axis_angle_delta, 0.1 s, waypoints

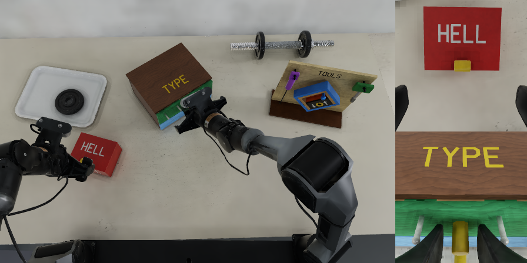R 406 3 84, 67 46 -58, 56 -83 -1, 31. L 219 303 156, 25 -8 -97, -30 -95 0, 103. Camera -1 -4 865, 38 -2 -92, -3 -100 1

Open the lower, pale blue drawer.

right position: -0.3 -0.2 -0.2; rotation: -0.73 0.69 -0.02 0.9; gripper: 3.2
left position: -0.1 0.0 -0.1; rotation: -0.36 -0.68 -0.64 0.2; gripper: 10.5
